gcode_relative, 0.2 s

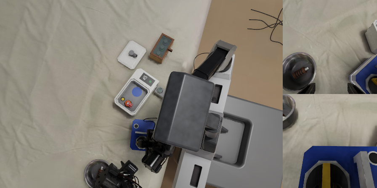R 210 117 114, 43 10 -90, 20 -98 -1, 11. L 281 229 235, 34 -18 -92, -47 -88 0, 39. Camera 235 71 1062, 5 -17 -98, -96 -28 0

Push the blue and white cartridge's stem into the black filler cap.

T1 G91 G1 X-1.6 Y0.4 Z0.8 A-0.1 B-0.1 C0.2 S28.1
T2 G91 G1 X0.0 Y0.0 Z0.0 A0.0 B0.0 C0.0 S38.3
